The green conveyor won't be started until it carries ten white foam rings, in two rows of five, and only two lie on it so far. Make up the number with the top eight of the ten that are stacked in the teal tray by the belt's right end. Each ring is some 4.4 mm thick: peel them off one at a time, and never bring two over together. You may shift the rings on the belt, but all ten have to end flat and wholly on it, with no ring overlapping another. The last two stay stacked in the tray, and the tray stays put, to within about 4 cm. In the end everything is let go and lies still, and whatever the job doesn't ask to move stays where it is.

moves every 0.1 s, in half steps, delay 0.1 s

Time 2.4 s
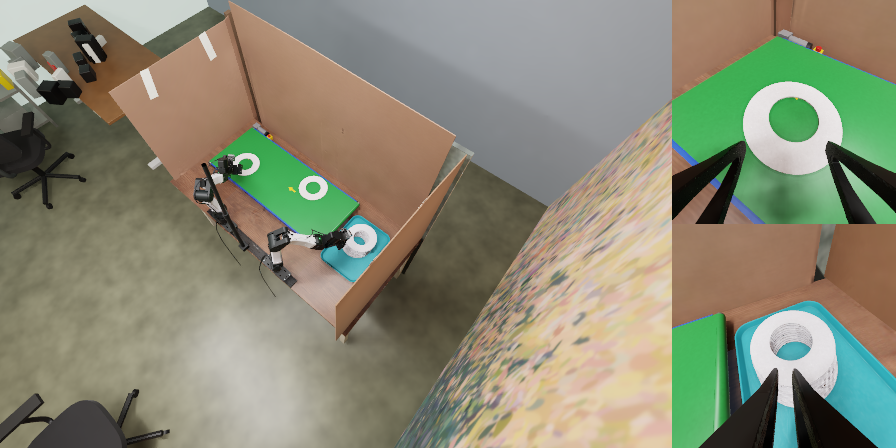C563 R519963465572557540543509410015 L329969610519559579598490483081

R601502464483520500500 L456488573500482514500
R601504467486516497500 L455490571500484511500
R598510467489514497500 L455490571501488510500
R568506473492510497500 L466488552504492507500
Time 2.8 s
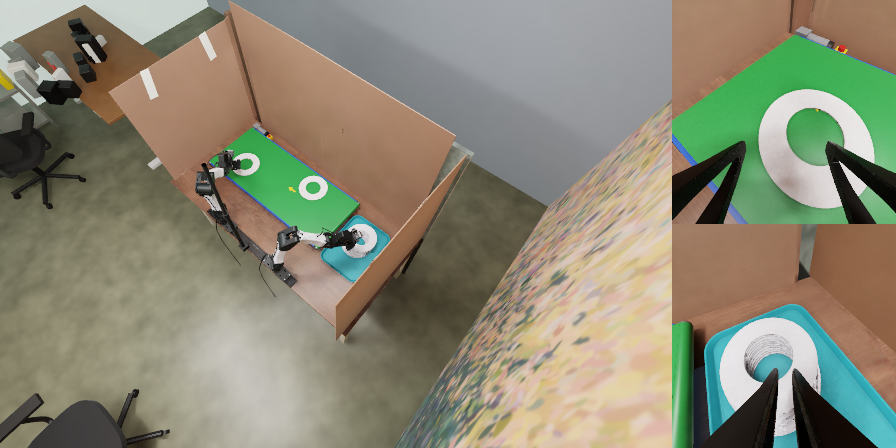C563 R534966462573561530536504407015 L323970620510562578600496491081

R556514477494506497500 L474494545506496506500
R548518481496504496500 L479498542506498503500
R551522481496504496500 L478500546507498502500
R537526484 L484502535507500502500
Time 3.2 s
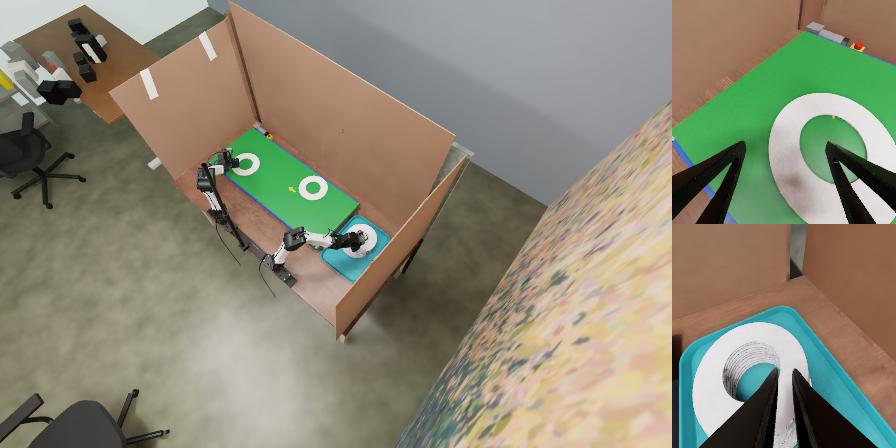C563 R541970459573563527534502406015 L319973625506564577600498494081

R527518488 L490502527507500502500
R521504491499502493500 L495496521507500502500
R516508490 L497502517
R513516490 L497506514
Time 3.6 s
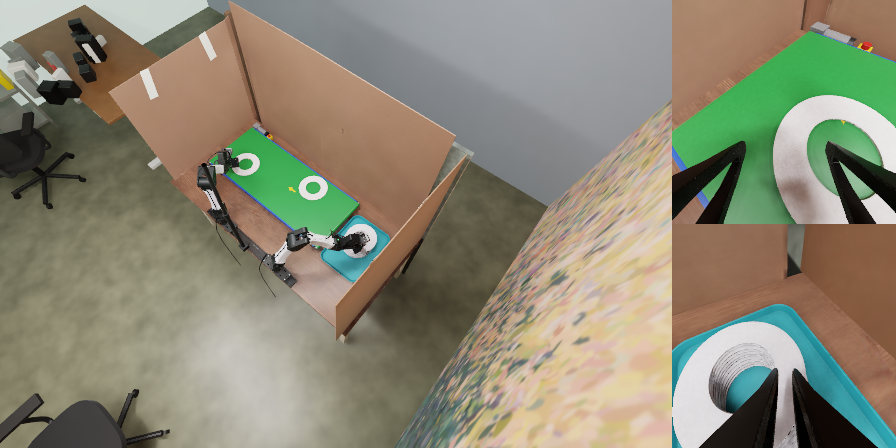C563 R544973459574562527534501406015 L318975627505562578600499494081

R509522489 L496508510
R506528489 L497514506
R505532487 L496516504
R503532489 L496520501
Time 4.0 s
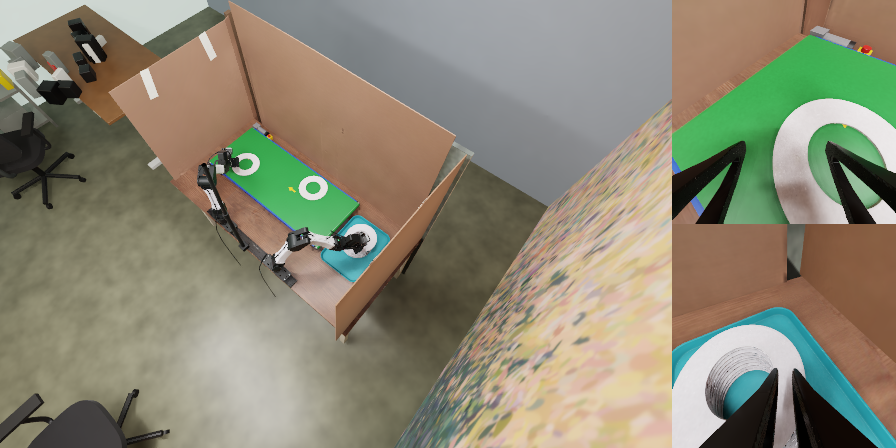C563 R545973459575560527534501406015 L318976629505561579600499494081

R500534489 L496524498
R500534489 L496524498
R500528489 L497518500
R500526489 L496514498
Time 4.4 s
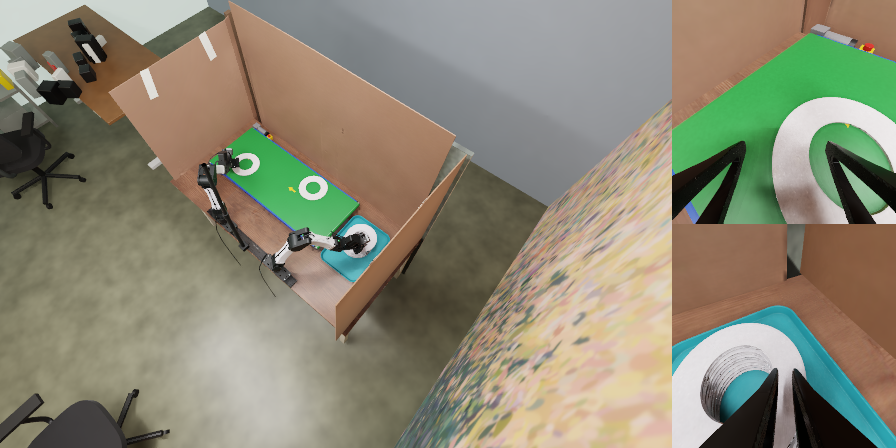C563 R545975459575560527534501406015 L318978629505561579600499494081

R500522489 L497510500
R502520487 L497508500
R502520487 L497508500
R500520489 L497508500
R500518489 L496508498
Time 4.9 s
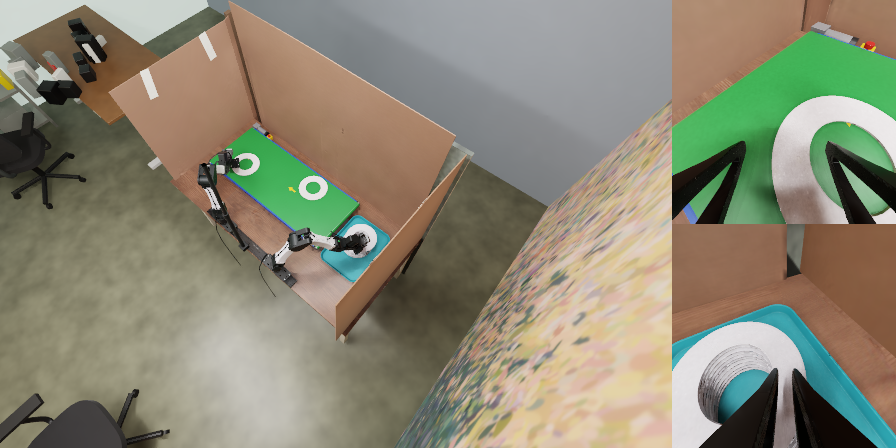C563 R545976459575560527534501406015 L318978629505561579600499494081

R500510492 L496506498
R502502496
hold
hold
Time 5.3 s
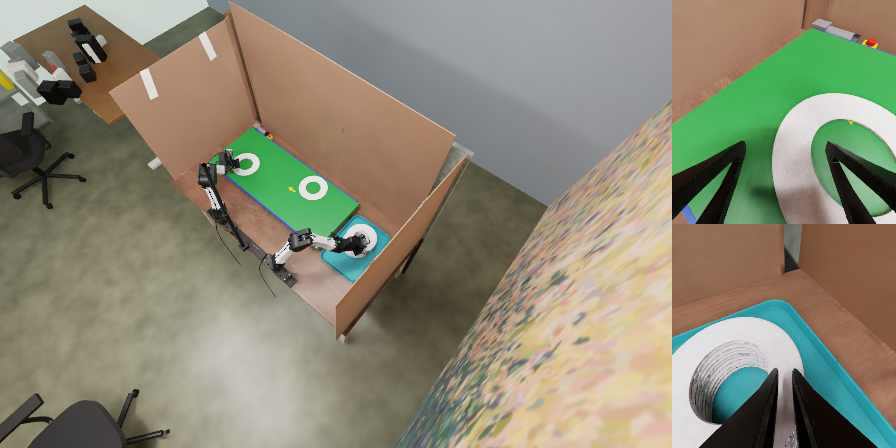C563 R545978458575561526533500406015 L318979629505561579600499494081

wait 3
L506502503
L511506506
L511504506
L514504506
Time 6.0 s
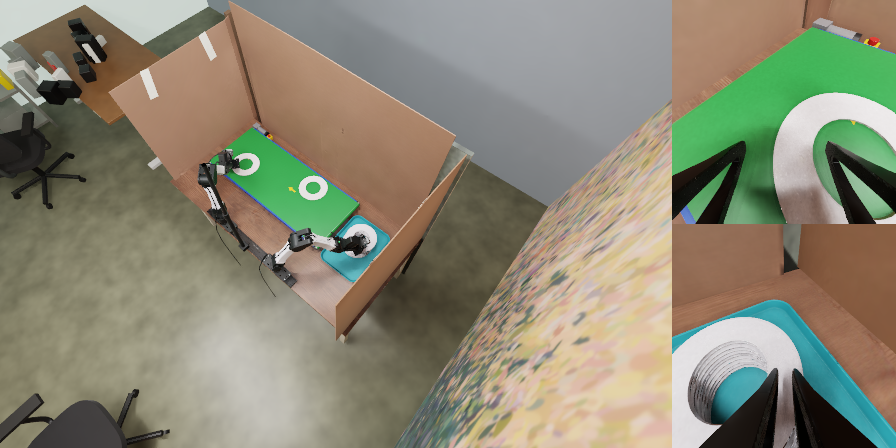C563 R545978458575561526532500405015 L317980629505561579600499494081

L517500509
L517498509
L515498507
L513496507
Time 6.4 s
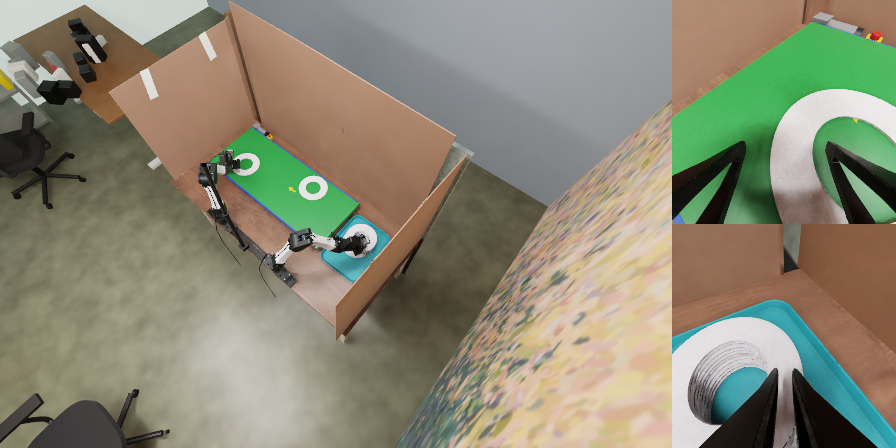C563 R545978458575561526532500405015 L318982629505562578600499494081

L511498509
L511500506
L513500505
L513500505
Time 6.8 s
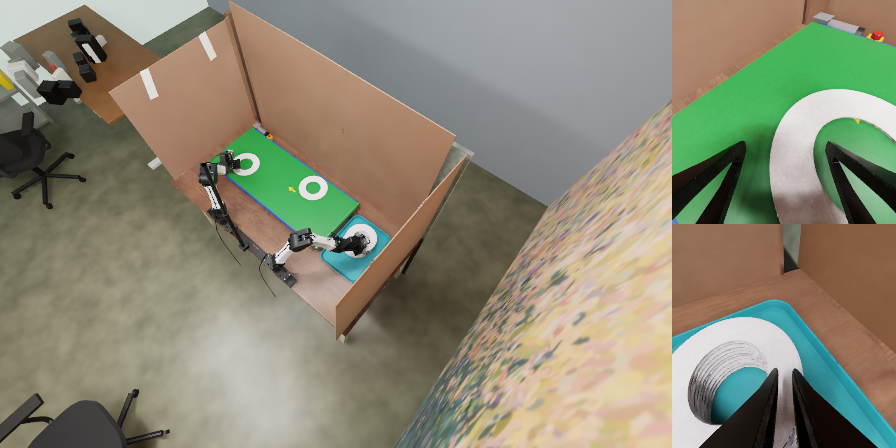C563 R545978458575561526532500405015 L318983630505562579600500494081

L511502503
L511504503
L511506500
L511506500
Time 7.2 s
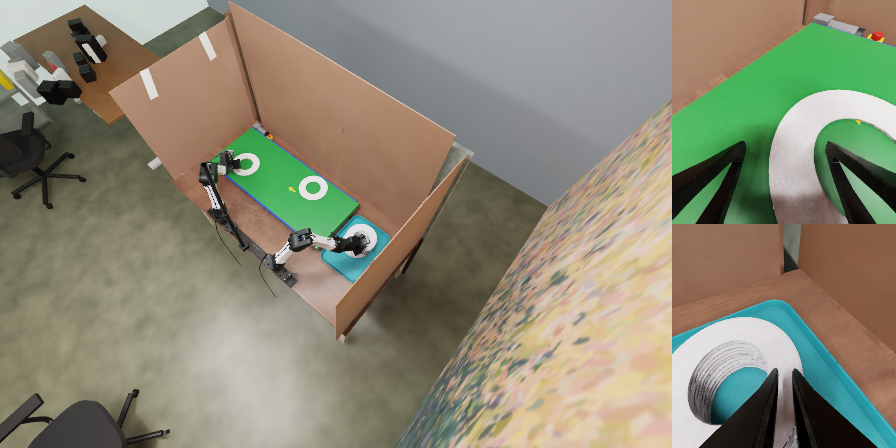C563 R545978458575561526532500405015 L318983630505561579600500494081

L511506500
L510508499
L510508499
L510508499
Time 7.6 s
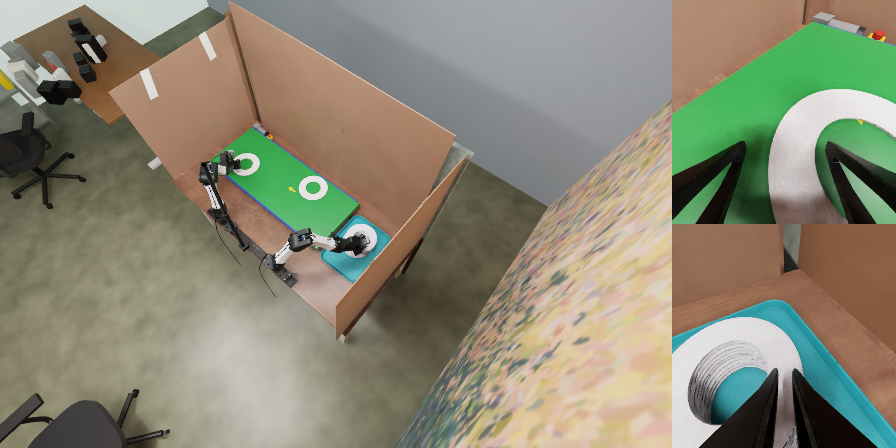C563 R545978458575561526532500405015 L318984630505561579600500494081

L510508499
L511508497
L511510497
L510510499
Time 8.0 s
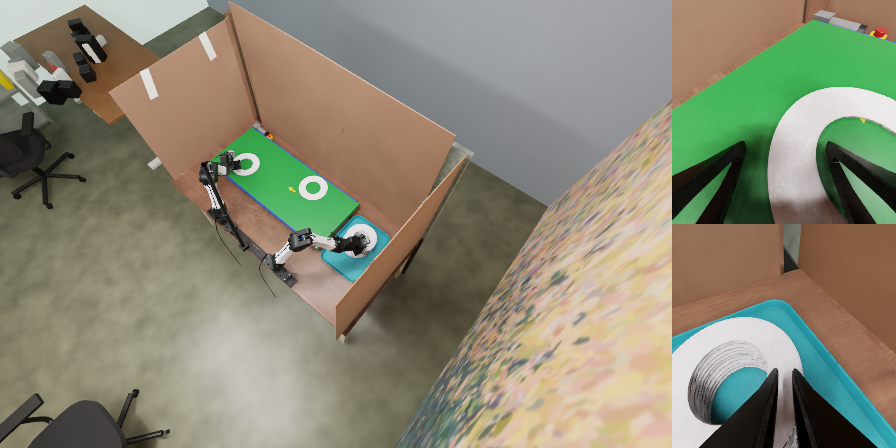C563 R545978458575561526532500405015 L318985630505561579600500494081

L510510499
L510508499
L511508497
L511510497
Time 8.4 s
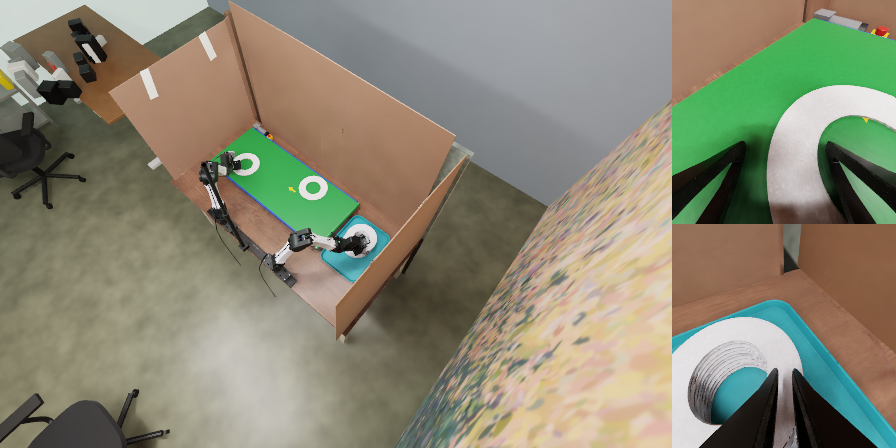C563 R545978458575561526532500405015 L318986630505560579600500494081

L511512497
L510514496
L500500500500500500500
hold
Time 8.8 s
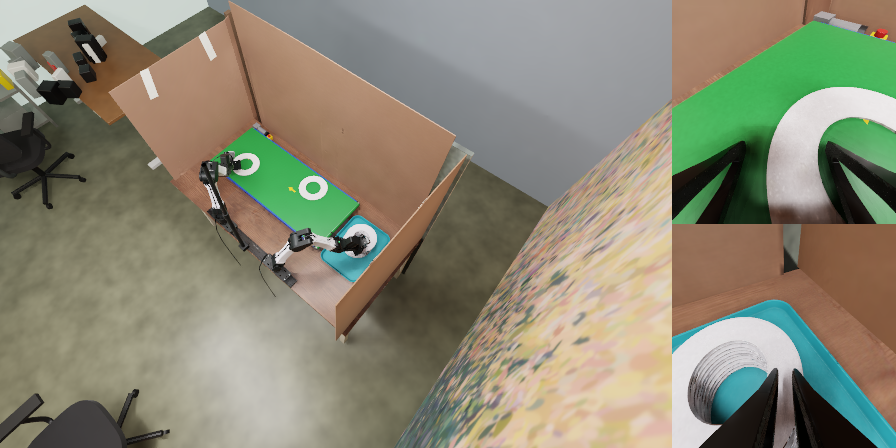C563 R545978458575561526532500405015 L318986631505560580600500494081

hold
L504500499
L504482499497500500500
L504466499494498497500
L504448502
L504432510
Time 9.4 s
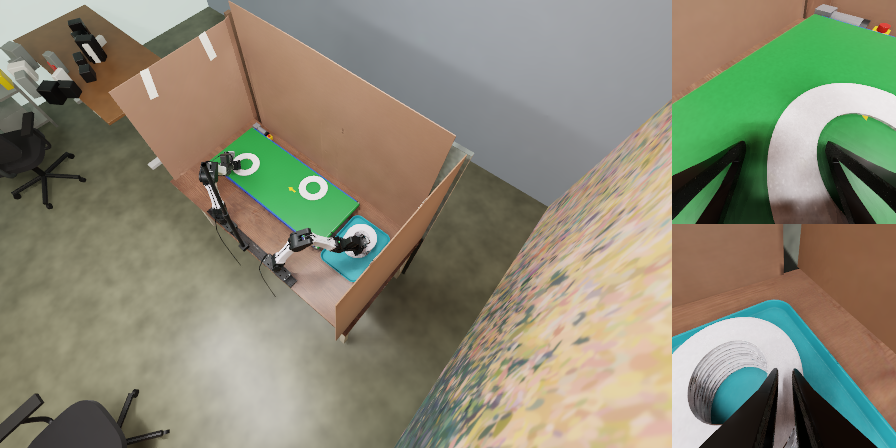C563 R545978458575561526532500405015 L318986630505562578600499495081

L504428518510500499500
L504426524516500499500
L505432526516500499500
L505442523514500497500
